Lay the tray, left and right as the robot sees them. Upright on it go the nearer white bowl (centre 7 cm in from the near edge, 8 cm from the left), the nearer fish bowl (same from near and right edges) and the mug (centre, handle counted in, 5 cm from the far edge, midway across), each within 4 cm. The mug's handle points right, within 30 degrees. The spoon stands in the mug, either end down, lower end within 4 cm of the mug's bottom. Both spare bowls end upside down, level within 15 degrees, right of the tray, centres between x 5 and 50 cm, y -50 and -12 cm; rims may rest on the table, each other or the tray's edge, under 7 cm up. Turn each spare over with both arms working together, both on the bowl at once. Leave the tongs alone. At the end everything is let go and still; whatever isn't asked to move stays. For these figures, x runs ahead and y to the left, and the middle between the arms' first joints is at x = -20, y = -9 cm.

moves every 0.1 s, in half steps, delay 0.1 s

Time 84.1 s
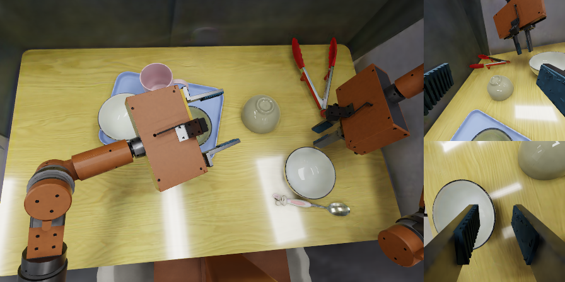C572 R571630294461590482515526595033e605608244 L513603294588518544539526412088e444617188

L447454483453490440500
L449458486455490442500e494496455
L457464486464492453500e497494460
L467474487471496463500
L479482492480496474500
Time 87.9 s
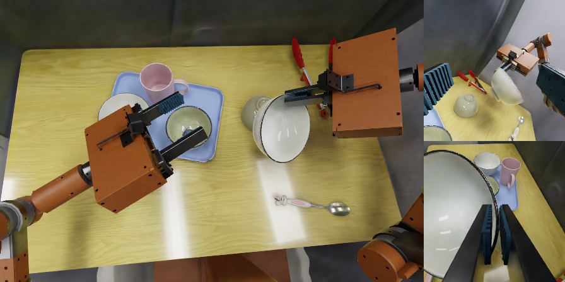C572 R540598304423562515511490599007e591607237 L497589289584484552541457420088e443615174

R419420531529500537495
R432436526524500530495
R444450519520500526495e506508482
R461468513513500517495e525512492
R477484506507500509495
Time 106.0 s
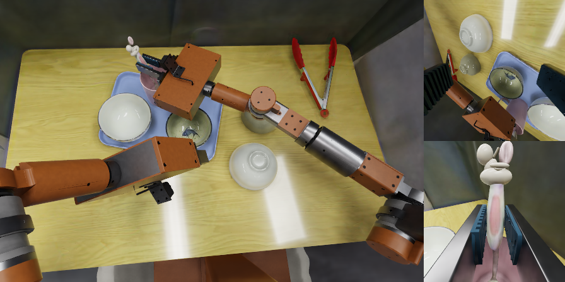C572 R466622335410511542542499591020e591600253 L494612272548584526418554479089e420610221

R498500500500498500520e493500493
R500498500500500500508e493502493
hold
hold
hold
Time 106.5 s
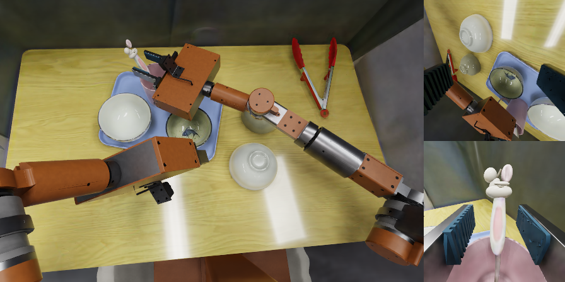C572 R465622335410512542542499591043e591601252 L494612272548584526418554479089e420610221

R506498499
R510498495
R521490488
R535484485
R546476478
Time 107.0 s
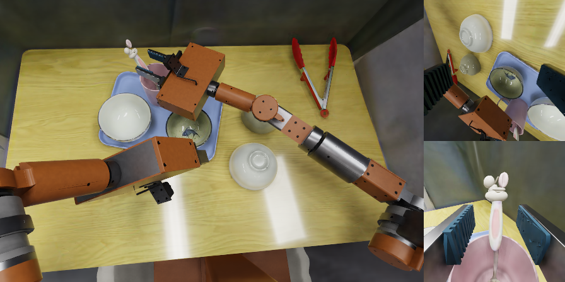C572 R469620333410512542542499591043e593603249 L494612272548584526418554479089e420610221

R552470474
R550470476
R546472480
R533478487
R523484492
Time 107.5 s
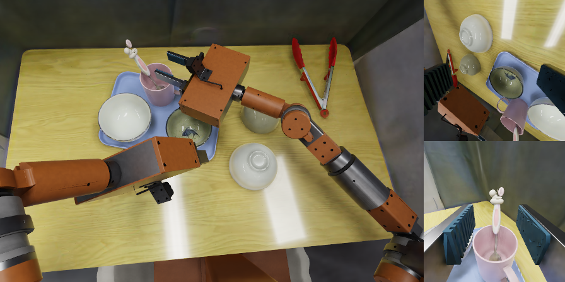C572 R481612327410511542542499591043e598610236 L494612272548584526418554479089e420610221

R512492497
hold
hold
hold
hold
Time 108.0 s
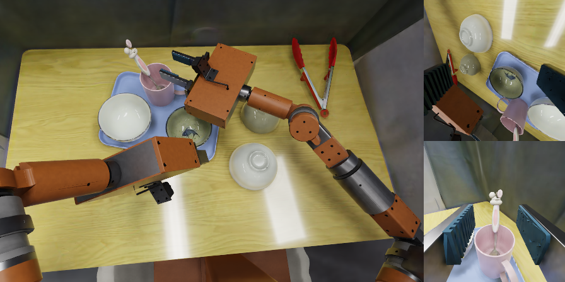C572 R483611327410511542542499591043e599611234 L494612272548584526418554479089e420610221

hold
hold
hold
hold
hold
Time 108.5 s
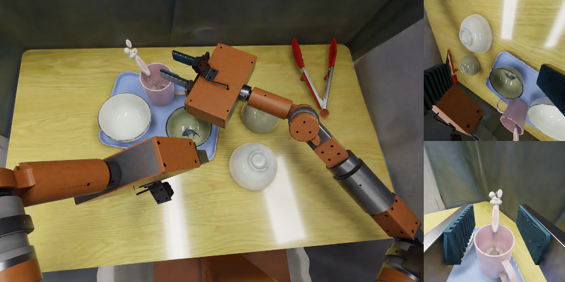C572 R483611327410511542542499591043e599611234 L494612272548584526418554479089e420610221

hold
hold
hold
hold
hold
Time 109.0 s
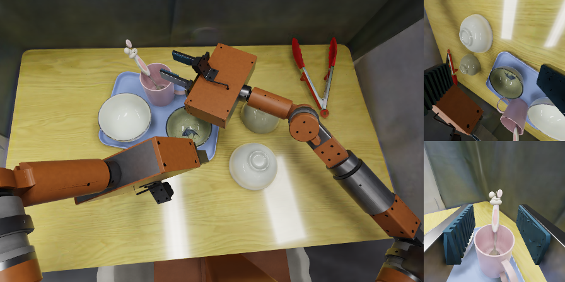C572 R483611327410511542542499591043e599611234 L494612272548584526418554479089e420610221

hold
hold
hold
hold
hold
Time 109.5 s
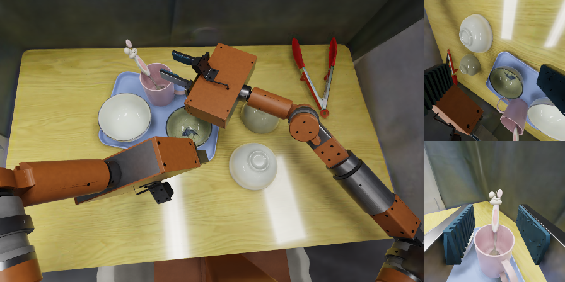C572 R483611327410511542542499591043e599611234 L494612272548584526418554479089e420610221

done
